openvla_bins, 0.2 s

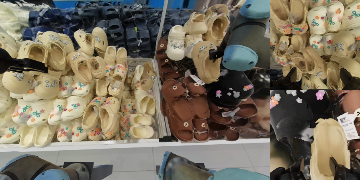R 436 -157 581, 34 21 92, -94 6 34, 56. L -374 -73 427, -1 5 100, -100 0 -1, 88. Camera 1688, 0 -53 -85

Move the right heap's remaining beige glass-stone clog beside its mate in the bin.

132 131 141 127 128 128 162 128 128 128 128 128 128 255
